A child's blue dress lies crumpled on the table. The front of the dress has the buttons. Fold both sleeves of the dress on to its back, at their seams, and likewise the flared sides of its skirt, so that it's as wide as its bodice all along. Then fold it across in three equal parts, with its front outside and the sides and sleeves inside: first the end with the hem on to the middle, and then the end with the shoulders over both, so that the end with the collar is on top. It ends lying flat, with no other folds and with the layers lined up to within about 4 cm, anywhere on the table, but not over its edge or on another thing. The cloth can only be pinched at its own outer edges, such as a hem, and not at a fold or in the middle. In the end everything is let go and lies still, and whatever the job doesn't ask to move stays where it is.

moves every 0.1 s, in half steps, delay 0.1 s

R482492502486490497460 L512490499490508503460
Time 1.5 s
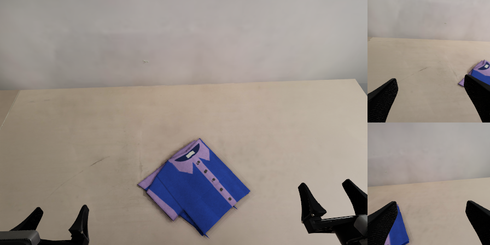C553 R576625299486510598598512513100 L434637290503528596599488500100

R465484507475482493460 L522480500478514504460
R451476509465474488460 L532472503471520507460
R447476511463472486472 L534470503469522509473
R442482512464472482485 L536472506467522509486
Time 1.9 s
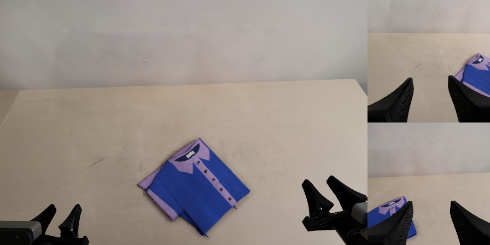C553 R570622300476523594597512521049 L437634290510539591599489494047

R442486514464470482495 L535474508467522509500
R438490516464470480500 L539476510467522511500
R436492516464470478500 L541478512469524511500
R432496515464470478500 L543480514469524511500
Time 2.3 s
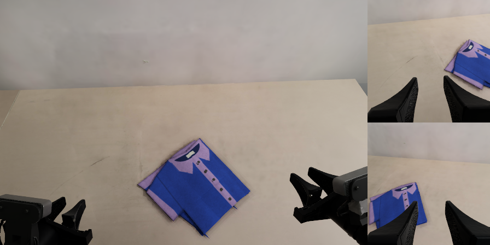C553 R561619302465545582593509535039 L443629291518556581598493483038

R430500515464472476500 L543482514469524513500
R430506513466472475500 L545484517468524515500
R430510513466474475500 L547488517468524515500
R427514511469472473500 L547490517470524515500
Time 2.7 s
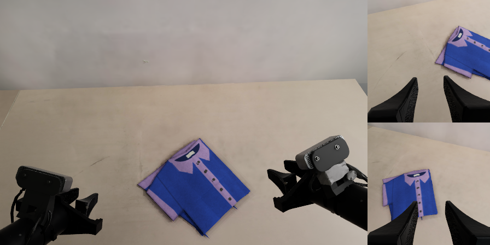C553 R549618304459564565587506549039 L451626294524571567596495471038

R425518509469472471500 L547494517470524517500
R427522505473472471500 L547496515472522515500
R436524502477476474500 L543500512477520514500
R448522499480480476500 L535500510481516512500
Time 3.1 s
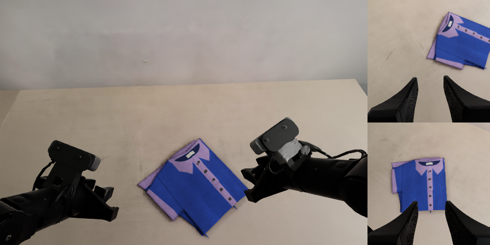C553 R536621306461580545579504561039 L458624297525582551592497460038

R460518498486482480500 L529502507485514513500
R468516497489486485500 L524502504487512511500
R474514497491488487500 L518502504489510509500
R478512498493490489500 L514502503491508507500
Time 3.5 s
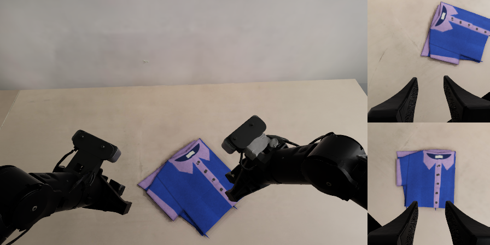C553 R529624305465587534574503567039 L463625299523588541589498454038

R482510498495492489500 L514500503493508505500
R484510498495492489500 L514500503495506506500
R486510499495492489500 L512500503495506506500
R486510499495494491500 L512500503494506503500
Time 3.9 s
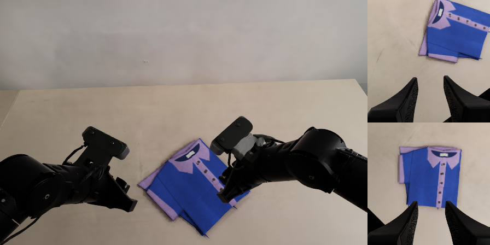C553 R525626305468590530571502570039 L466626299522590537587499451038

R490508499497494492500 L508500503496504504500
R494504499499496494500 L506500501
hold
hold
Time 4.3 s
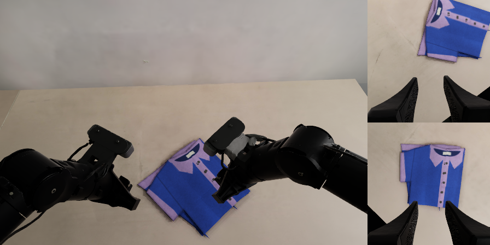C553 R523626305469591528570502572039 L467626300521591535586499450038

hold
hold
hold
hold
hold
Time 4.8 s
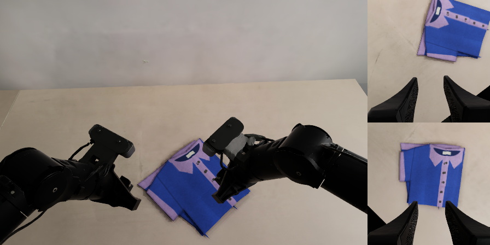C553 R523627305470592527569501572039 L467626300521591535586499449038

hold
R480514504496500498492 L483506506499516506500
R457528508494500497492 L469510513501530512500
R443538508492500495495 L458514516500540518500
R439540510492502495500 L458516516500542518500
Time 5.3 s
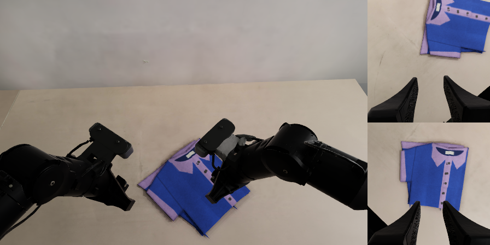C553 R520630305473593525568501573032 L464627301520592533580504441038

R434536514494502497500 L458516516498544516500
R434534516496502500500 L456516518498544516500
R434534516496502500500 L458514518498544516500
R434534516496502500500 L458514518500544516500
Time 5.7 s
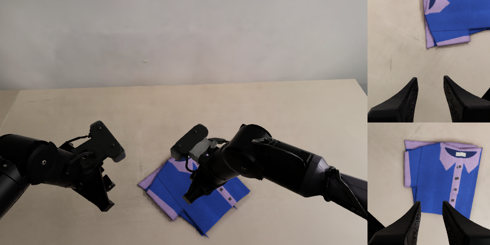C553 R510637306477595520569501573031 L456630304517595528562511423038

R434534516494502499500 L458514516500544516500
R434536514494502497500 L456516516500544516500
R435536512494502497500 L456516516499544514500
R437538508492504497500 L456516518499542514500
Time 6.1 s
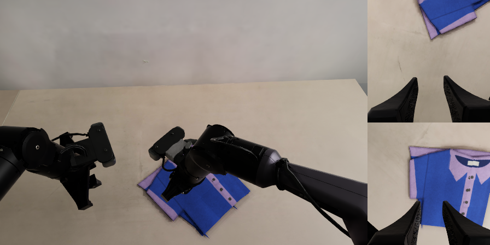C553 R499644309479596517569502573031 L448632308513596524539517410038

R441538508492504495500 L458514518498542516500
R443538508490504495500 L458514516500542516500
R447534507490502495500 L458514516500540516500
R453530503492502495500 L458514514501536514500
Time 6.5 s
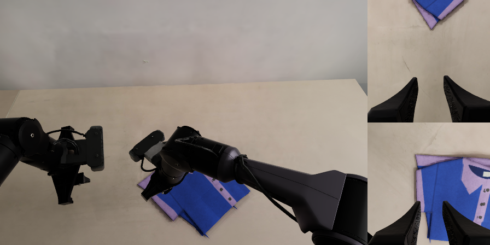C553 R488651311482597514569503572031 L442635311511597521515519403038

R462524500492502497500 L465512511499530512500
R476514498494502499500 L475506506499518508500
R480510496 L479504506499514506500
R480508498496502500500 L481504506501512506500
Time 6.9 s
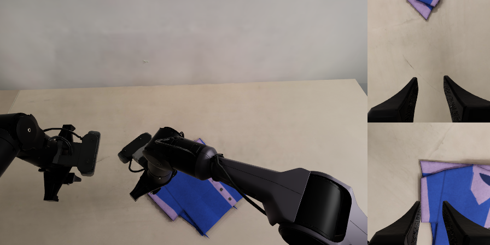C553 R482655312485598511569503572031 L437636313508598519497519402038

R480508498 L481506506501512506500
R482508496494502499500 L481506504499512506500
R486508497494504499500 L483506504500510504500
R486506497494504499500 L483504506502510504500
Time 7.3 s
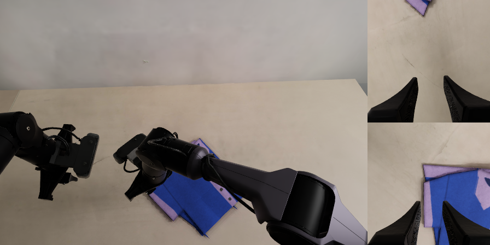C553 R479657313486598510569503572031 L435637314506598518489519402038

R484506496 L483504504502508504500
R488504497 L485502505502506504500
R492502495 L489502505
R496498496 L491500505
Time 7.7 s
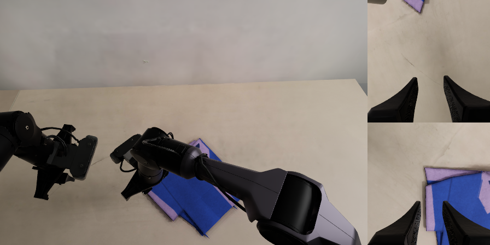C553 R477659313487599509570503571031 L433638314505598517484518403038

R499496494 L493500505
R499496494 L494500503
R499496494 L494500503
R499496494 L494500503
R499496494 L494500503
R499496494 L494500503
R500496496 L494500503
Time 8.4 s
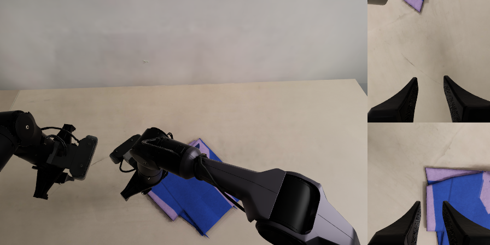C553 R477659313487599509570503571031 L433638314505598517483518403038

L496500504
hold
hold
hold
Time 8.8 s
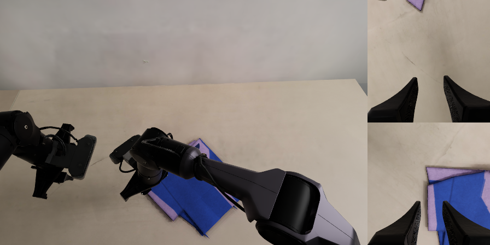C553 R477659312486599508571504571031 L433638314505598518484519403038

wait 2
R500522498498500496500
R500544496495500493500
R500556498495500491500
R498562498495500489500
R496552498495500491500
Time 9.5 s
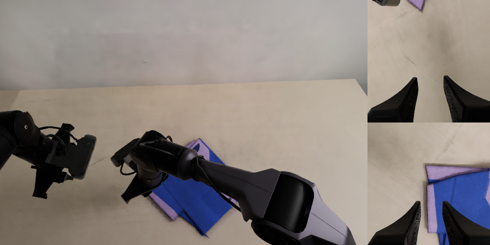C553 R478664312490599506571503570031 L433638315505598518484519403038

R494540499497500494500
R496530502
R498526502
R498526500498498498500
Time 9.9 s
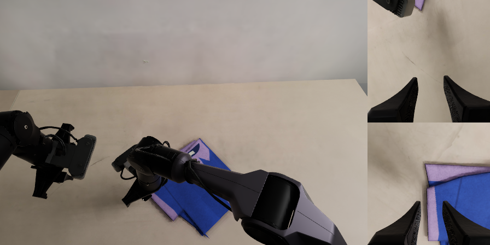C553 R477669312493600504571502570031 L433638315505598518484519403038

R498528500498498496500
R498530502
R496526502
R496516502
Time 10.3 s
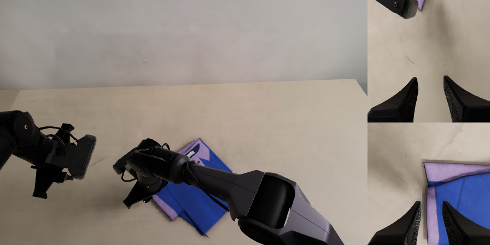C553 R478672311495600503571502570031 L433638315505598518484519403038

R494510503
R494510503
R494510503
R494508503
R494508503
R494508503
R494510503
R494510503
R494508503
R494508503
R494510503
R494508503
R494508503
R494510503
R494510503
R494508503
R494508503
R494510503
R494510503
R494508503
R494508503
R494508503
R494510503
R494510503
R494508503
R494504503
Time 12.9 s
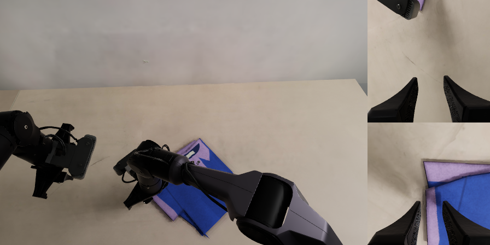C553 R478674311495600502571502570031 L433638315505598518484519403038

R494504503
R496508504
R496512504
R498514502
R498516502
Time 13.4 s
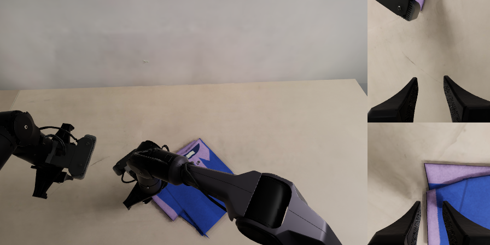C553 R477674311494600503571502570031 L433638315505598518484519403038

R500518500
R502520500
R502522498
R502522498
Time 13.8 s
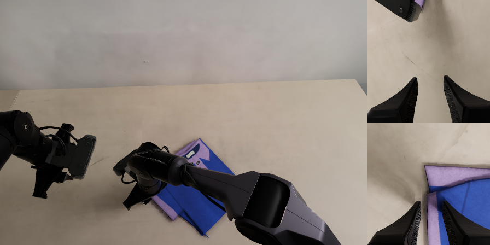C553 R477676312494600503571502570031 L433638315505598518484519403038

R502524500
R500500500
hold
hold
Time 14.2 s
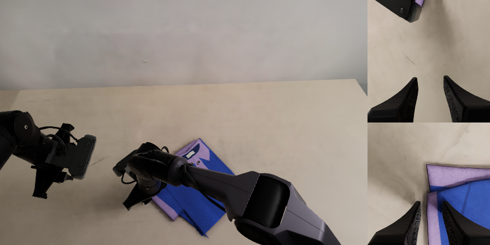C553 R477676312494600503571502571031 L433638315505598518484519403038

R502504500
R502504498
R502504498
R502504498
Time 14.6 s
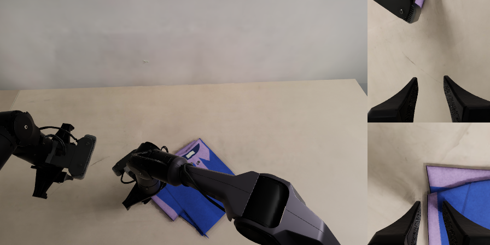C553 R476676312494600503571502571031 L433638315505598518484519403038

R506500499
R508496497496500496500
R508496497
R506496499
R504500498
hold
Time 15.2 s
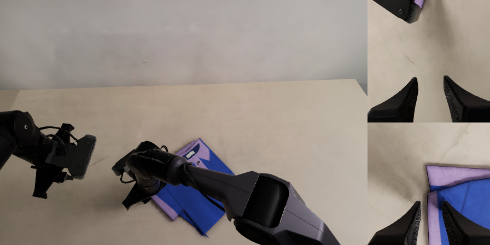C553 R476675311494600503571502571031 L433638315505598518484519403038

hold
R504502498
R504502498
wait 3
R502502498500500500470
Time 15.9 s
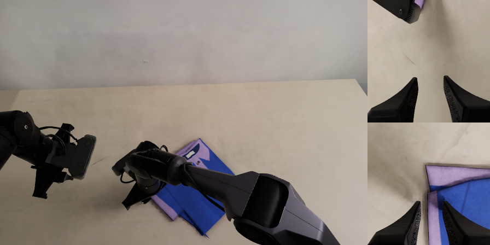C553 R477675311495600503571502571031 L433638315505598518484519403038

R502502498500500500470
R502502498500500500485
R502500498500500500489
R502500498500500498489
